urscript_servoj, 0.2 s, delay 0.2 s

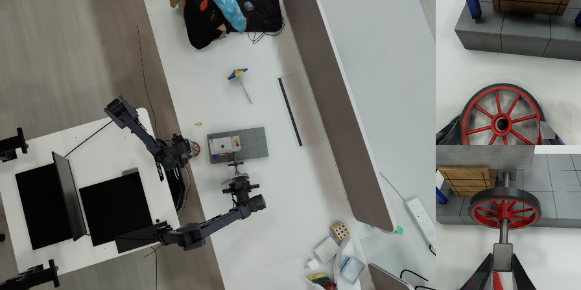R joints 5 116 82 -38 -52 -70, 417 -139 80, 12 80 -59, 99 -16 -2, 18. L joints -66 97 37 1 -44 -50, 237 52 15, 75 -4 -67, -5 -100 1, 75. Camera 334 -94 1469, 3 9 -100, 95 -30 0
servoj([0.0794, 2.0314, 1.4384, -0.6655, -0.9011, -1.2199]) # right
rq_move(206) # right
servoj([-1.1506, 1.6963, 0.6417, 0.0099, -0.7762, -0.8756]) # left
rq_move(47) # left

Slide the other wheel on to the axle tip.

servoj([0.1099, 2.0329, 1.4406, -0.6307, -0.8874, -1.1743]) # right
rq_move(255) # right
rq_move(160) # left
